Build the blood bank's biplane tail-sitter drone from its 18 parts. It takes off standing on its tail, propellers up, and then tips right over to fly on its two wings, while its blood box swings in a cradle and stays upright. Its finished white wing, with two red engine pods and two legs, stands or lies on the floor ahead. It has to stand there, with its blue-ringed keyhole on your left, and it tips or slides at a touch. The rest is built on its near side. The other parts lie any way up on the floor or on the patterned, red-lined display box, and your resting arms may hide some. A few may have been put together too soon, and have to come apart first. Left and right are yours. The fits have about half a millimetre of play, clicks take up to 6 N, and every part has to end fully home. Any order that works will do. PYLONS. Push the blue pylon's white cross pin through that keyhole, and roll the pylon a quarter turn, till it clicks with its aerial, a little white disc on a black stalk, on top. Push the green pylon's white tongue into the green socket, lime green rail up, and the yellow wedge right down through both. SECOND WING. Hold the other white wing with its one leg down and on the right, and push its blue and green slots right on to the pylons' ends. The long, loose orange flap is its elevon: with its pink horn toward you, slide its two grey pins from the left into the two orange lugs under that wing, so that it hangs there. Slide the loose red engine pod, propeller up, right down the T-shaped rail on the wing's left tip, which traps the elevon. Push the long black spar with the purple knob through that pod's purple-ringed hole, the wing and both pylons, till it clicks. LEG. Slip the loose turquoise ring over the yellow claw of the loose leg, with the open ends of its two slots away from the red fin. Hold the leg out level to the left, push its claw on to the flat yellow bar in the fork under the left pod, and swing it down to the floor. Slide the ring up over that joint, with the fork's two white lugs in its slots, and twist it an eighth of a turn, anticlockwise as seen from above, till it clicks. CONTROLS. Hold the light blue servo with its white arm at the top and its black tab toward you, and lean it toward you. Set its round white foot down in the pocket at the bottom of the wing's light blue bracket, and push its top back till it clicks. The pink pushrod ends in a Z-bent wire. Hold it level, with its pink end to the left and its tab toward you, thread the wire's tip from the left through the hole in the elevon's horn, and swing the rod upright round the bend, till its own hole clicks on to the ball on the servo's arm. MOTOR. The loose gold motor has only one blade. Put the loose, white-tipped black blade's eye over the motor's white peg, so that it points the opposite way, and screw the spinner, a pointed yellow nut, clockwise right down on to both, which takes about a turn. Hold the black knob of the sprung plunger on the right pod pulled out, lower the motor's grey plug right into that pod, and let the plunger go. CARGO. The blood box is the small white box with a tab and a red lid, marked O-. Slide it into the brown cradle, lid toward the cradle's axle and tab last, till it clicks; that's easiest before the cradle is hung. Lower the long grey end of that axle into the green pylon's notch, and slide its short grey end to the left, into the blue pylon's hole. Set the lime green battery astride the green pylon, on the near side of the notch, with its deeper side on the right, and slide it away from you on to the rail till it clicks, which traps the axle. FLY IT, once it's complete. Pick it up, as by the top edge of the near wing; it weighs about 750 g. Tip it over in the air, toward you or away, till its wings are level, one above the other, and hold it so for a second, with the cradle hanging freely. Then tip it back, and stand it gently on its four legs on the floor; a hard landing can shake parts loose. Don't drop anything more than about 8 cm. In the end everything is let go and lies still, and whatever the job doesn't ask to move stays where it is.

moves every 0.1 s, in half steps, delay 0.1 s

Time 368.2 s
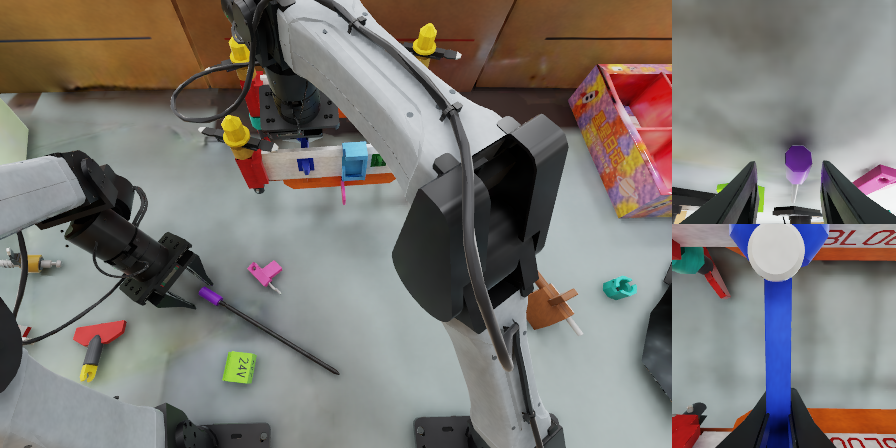C564 R486606339499596527600499507010 L445637281543587477549499587040

L518516503
L518514503
L515510503
L512506504
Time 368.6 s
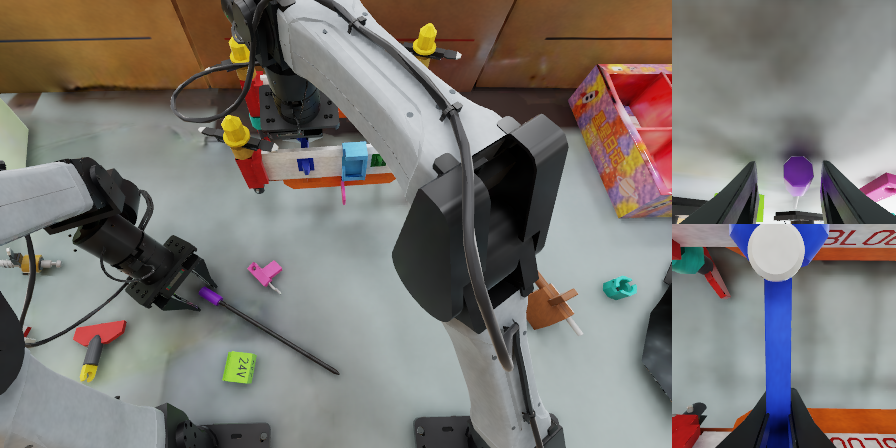C564 R486606339499596527600499507010 L446639281542588477550498586040

L511504505498498499487
L511502505498498499487
L512502504498498499493
L510502502
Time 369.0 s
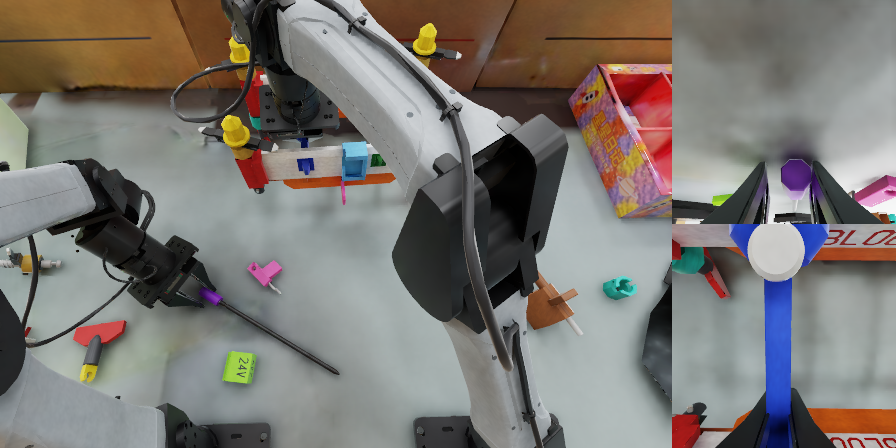C564 R486606339499596527600499507010 L447639281542588477550498586027

L508502503
L504502501
L503502500500498497488
L503502500498500499488
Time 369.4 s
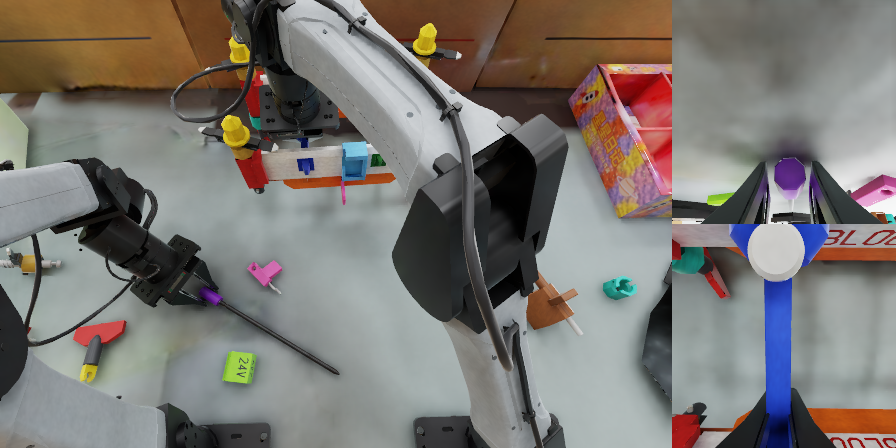C564 R486606339499596527600499507010 L448639281542588478549498587024

L501502498498500499494
hold
hold
hold
L501502498498500499484
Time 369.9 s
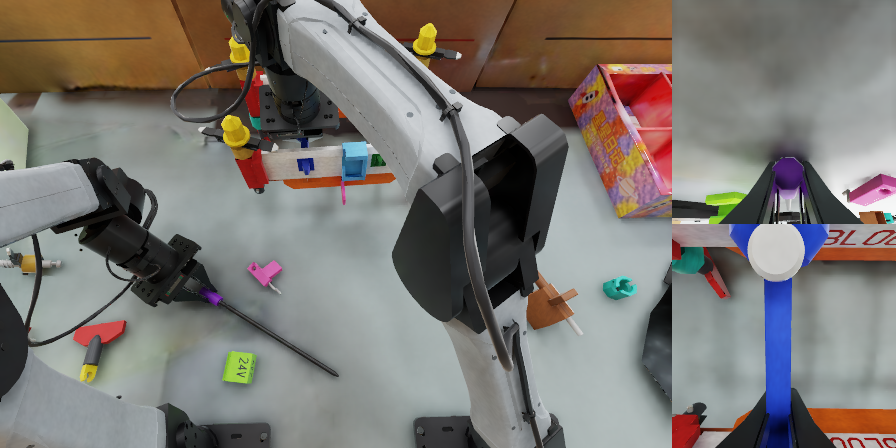C564 R486606339499596527600499507010 L448639282543588478549498587016

L500502497498500499484
L498502499500502500485
L498502499500502500485
L498502499500500500485
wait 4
L500490500
L500480500
L489462516507494500490
L474444533514488498490
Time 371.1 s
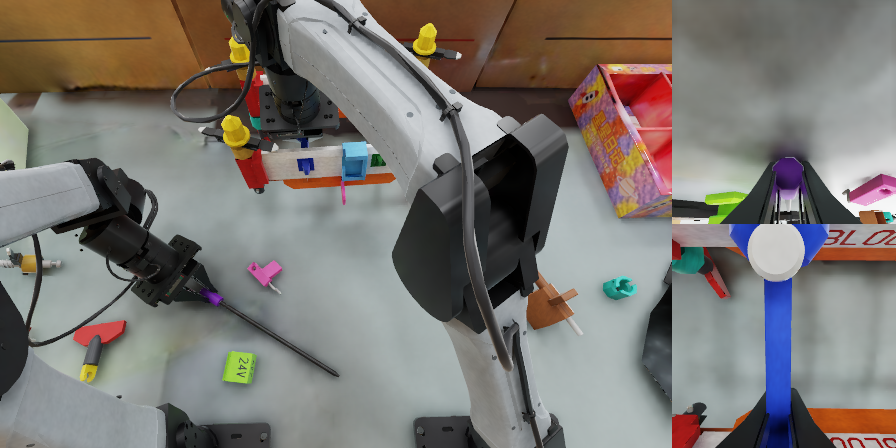C564 R486606339499596527600499507010 L448639281543587478549498587015

L459436555522480496490
L450432565529476496490
L452436562531478495490
L452434559531478495490
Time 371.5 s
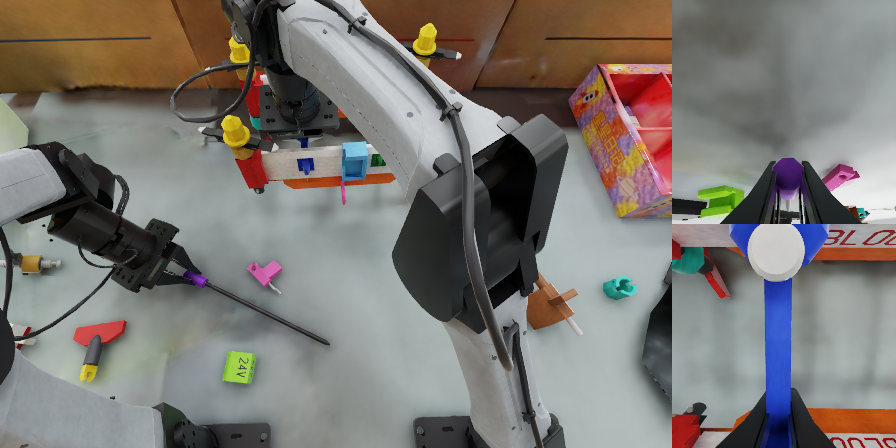C564 R486606339499596527600499507010 L441634289545588489540491591015

L449430559532478496490
L444428559534478497490
L430418561540476499490
L415406565544472499490
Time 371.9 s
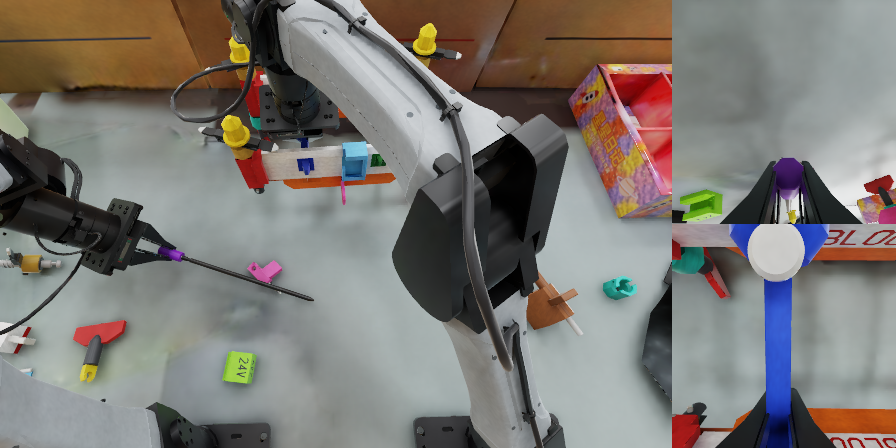C564 R486606339499596527600499507010 L431627297547588507528478593015

L400394562549470503490
L394386558551472504490
L401388548549476503490
L408392541549478503490
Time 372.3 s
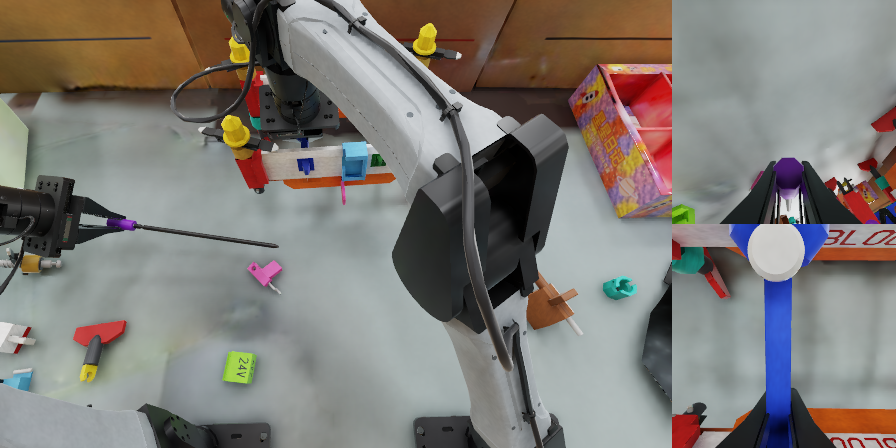C564 R486606339499596527600499507010 L414616305542585532513460591015

L437422541541486497490
L460450543536494491490
L474468548532498488490
L473474549534500490490
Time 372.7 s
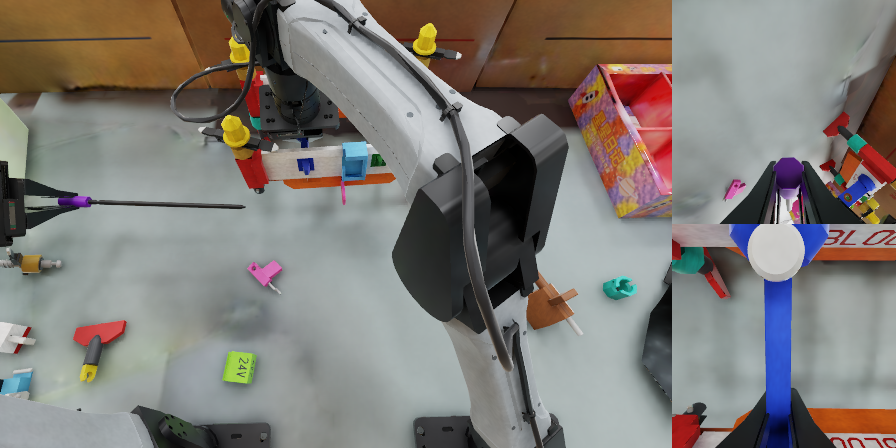C564 R486606339499596527600499507010 L404608310540578548503446584015

L467468548536498491490
L461462549538496495490
L470460540533498498490
L473460535530498499490
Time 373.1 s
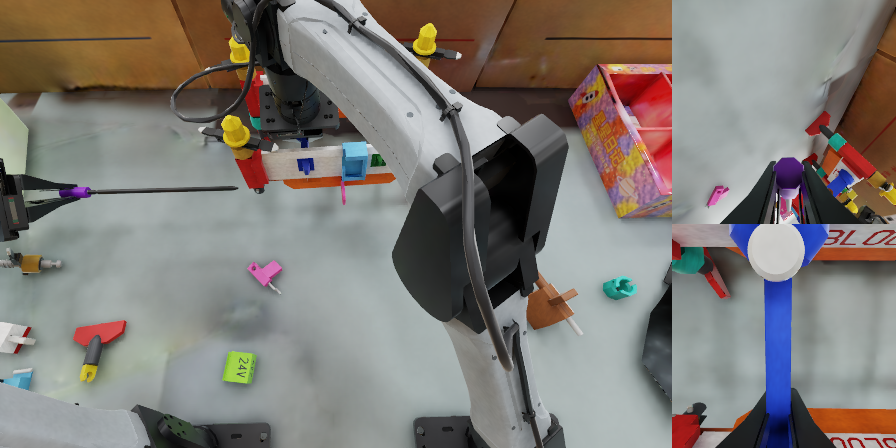C564 R486606339499596527600499507010 L401610314545570555497439579015

L474460533530500499490
L472464534530498499490
L476466527526498501490
L490464522522500503490
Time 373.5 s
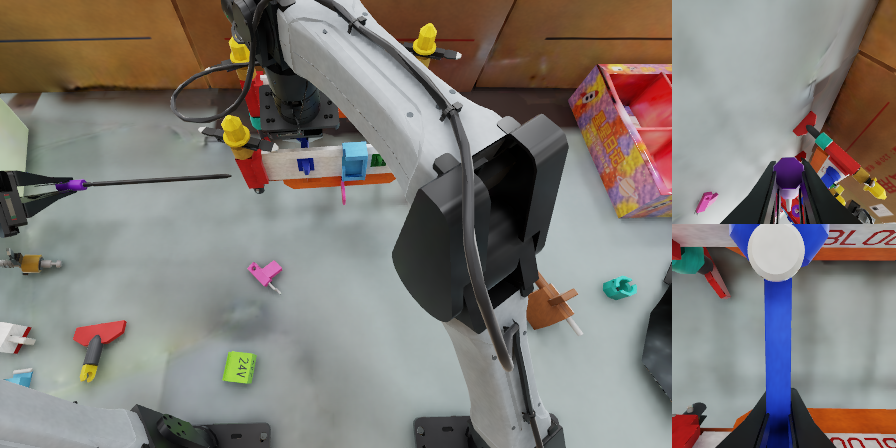C564 R486606339499596527600499507010 L399609317547564560494434575015

L499462519518500505490
L506464516517500504490
L510464514514500505490
L506462512514500505490
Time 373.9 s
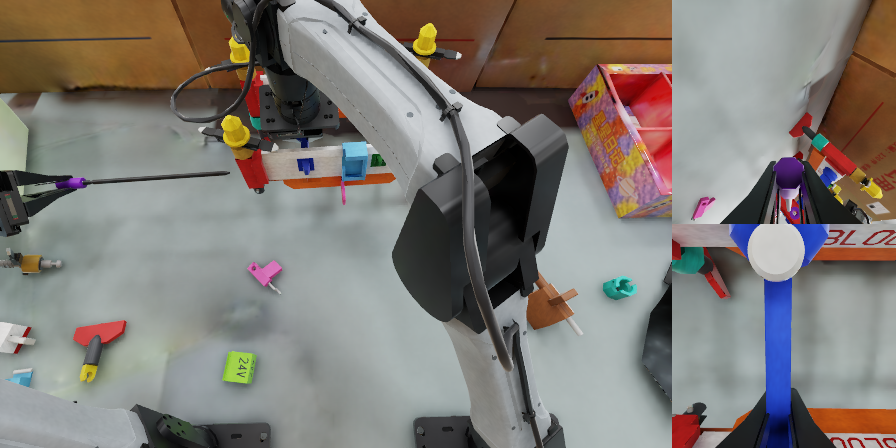C564 R486606339499596527600499507010 L398610318547563562493433574015

L504456515515500506490
L502454514515500506490
L504454512515500506490
L504452512515500506490
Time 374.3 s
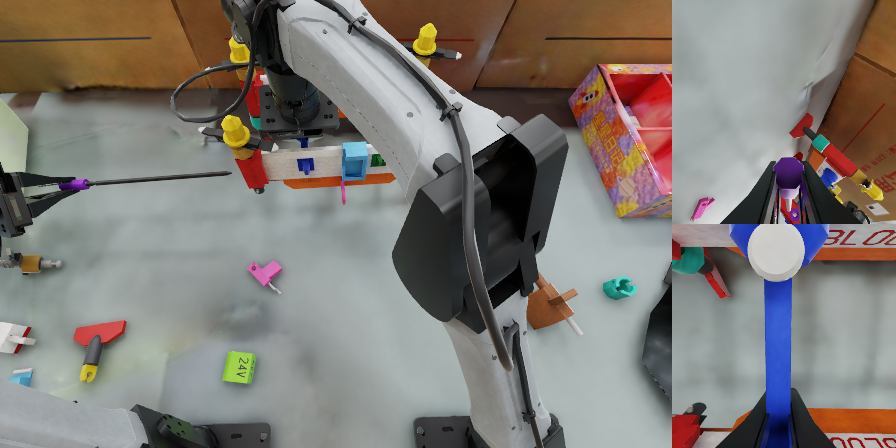C564 R486606339499596527600499507010 L399611318547563562492433574015

L504452512515500506490
L502456511514500505490
L501470508509500504490
L499488504
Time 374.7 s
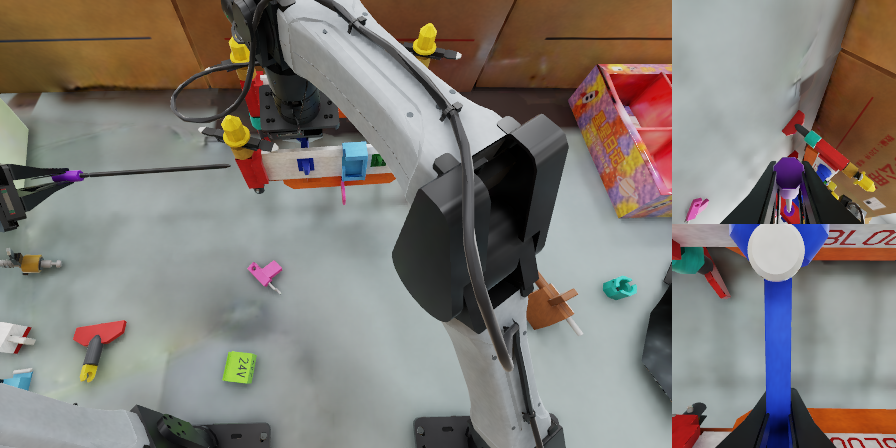C564 R486606339499596527600499507010 L399606319546560565494429570015

hold
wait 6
L503504500
L507504500
L510506500499502502490
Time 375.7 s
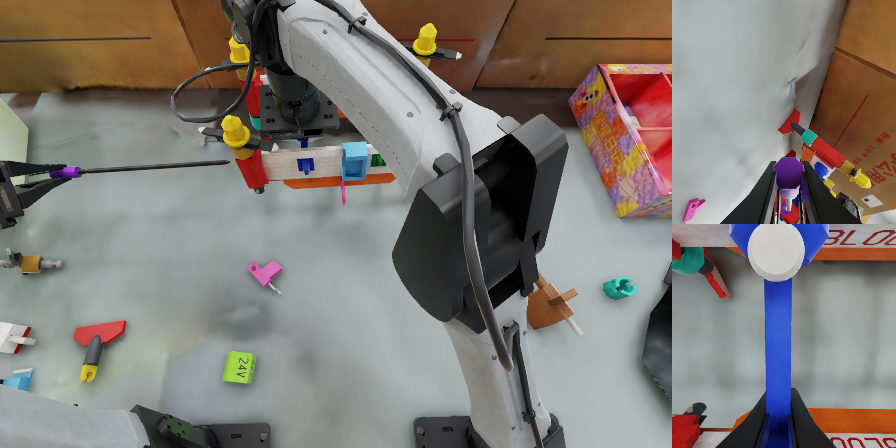C564 R486606339499596527600499507010 L399605319546560566494428569015

L514506498
L511502498
L508502496
L503500495
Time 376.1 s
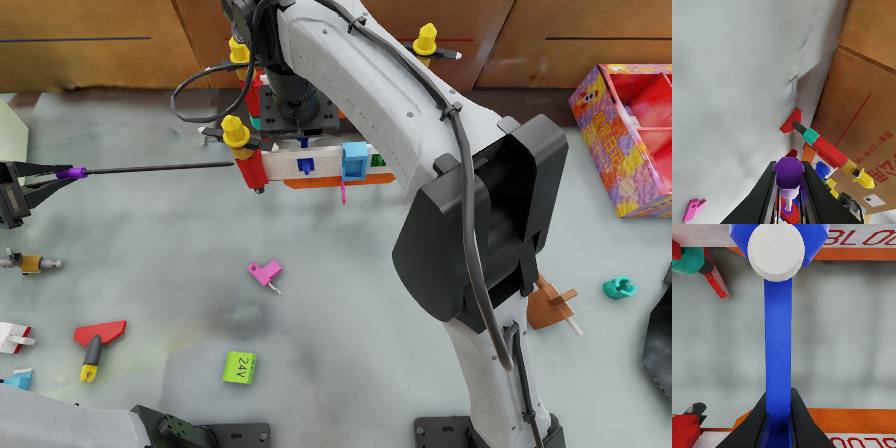C564 R486606339499596527600499507010 L401605320546560566494428569015

L503500495
L503500495
L503500495
L502500497
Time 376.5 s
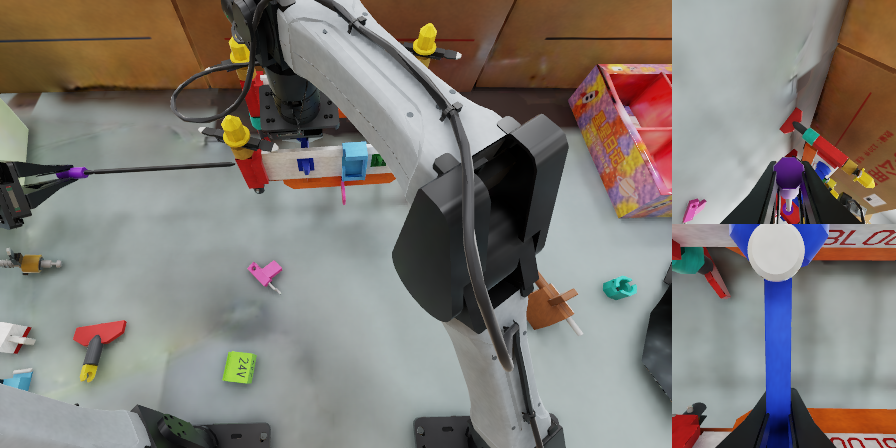C564 R486606339499596527600499507010 L401605320546560566495428569015

hold
hold
L498504499
hold
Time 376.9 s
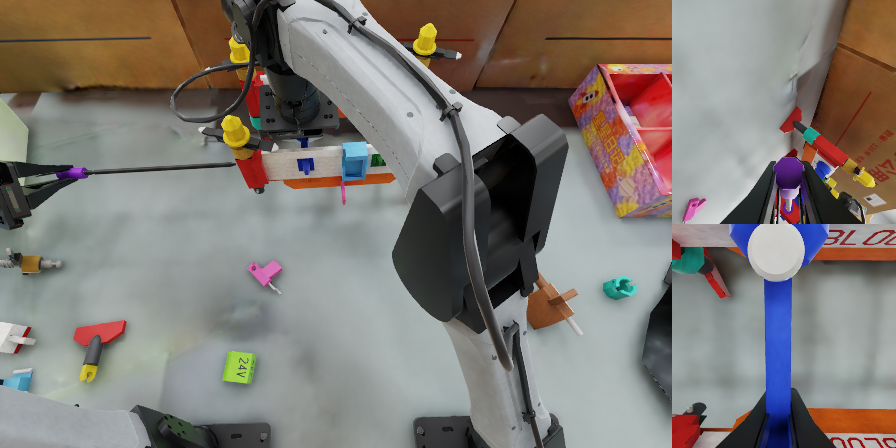C564 R486606338499596527600499507010 L401605319546560566495428569015

hold
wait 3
L504500501
L510498500
L511498498
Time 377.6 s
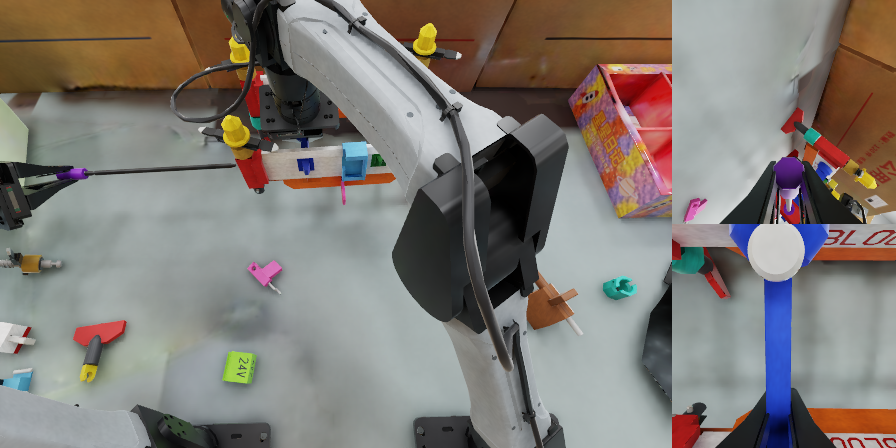C564 R486606338499596527600499507010 L401605319546560565495428570015

L510496500
L504496501
L504498501
hold
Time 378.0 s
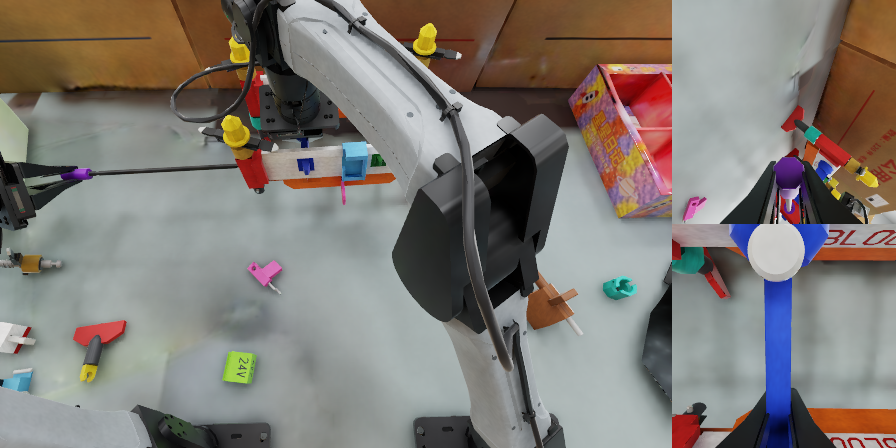C564 R486606338499596527600499507010 L403605319546560565495428570015

L504498501
L503496500502498501490
L503496500
L504496498503500502490
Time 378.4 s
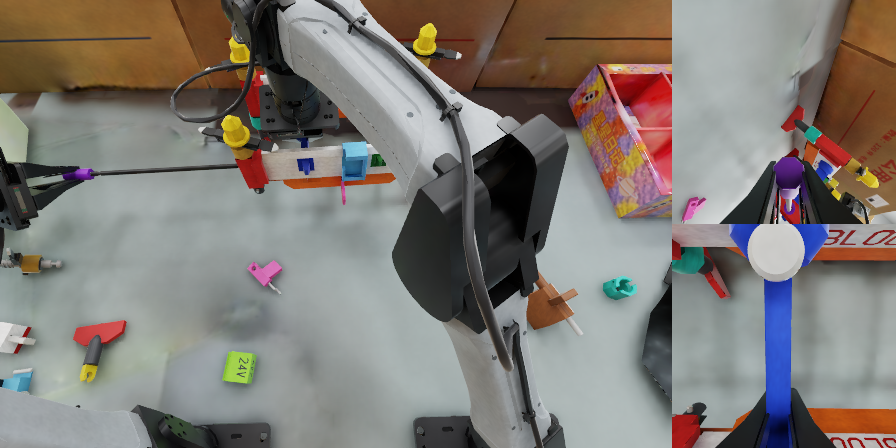C564 R486606338499596527600499507010 L403605319546560565495428570015

L503498500505500503490
L506500502
L507502505
L505500506500502500490
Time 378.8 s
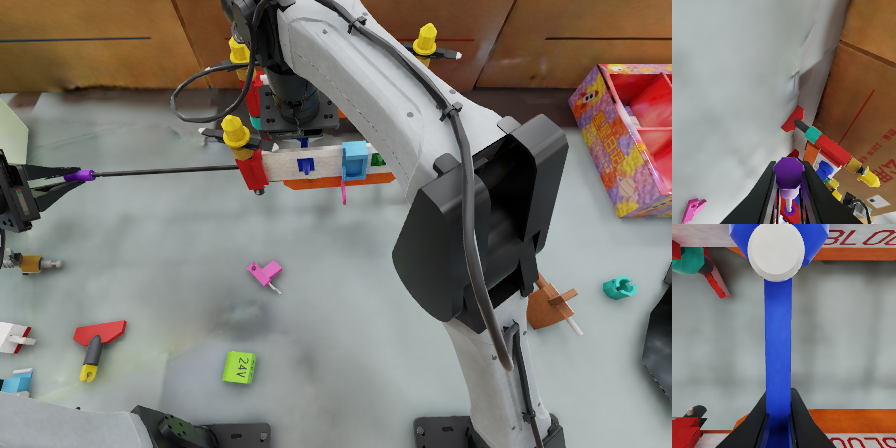C564 R486606338499596527600499507010 L404605319545560566495428569015

L505498506
L506498502496500499490
L506498499
L506498499
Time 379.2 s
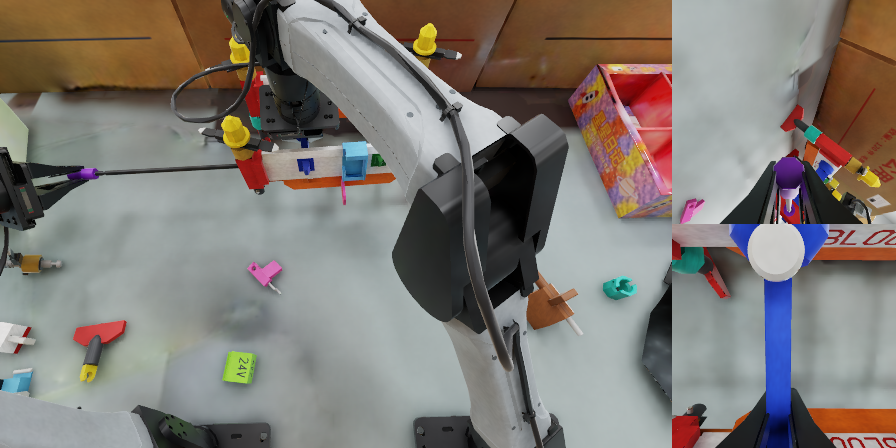C564 R486606338499596527600499507010 L405606320545560566495428569015

L506498499502500501490
L504498501
L504500501
hold
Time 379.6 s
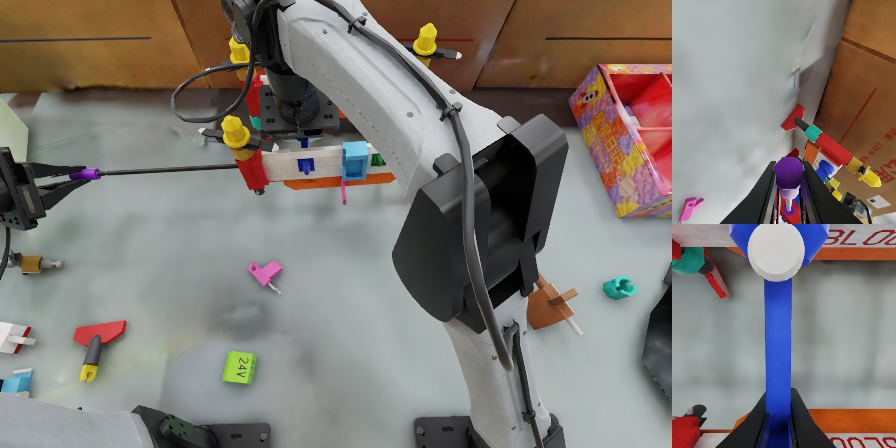C564 R486606338499596527600499507010 L406605319545560566495428570015

hold
hold
hold
hold
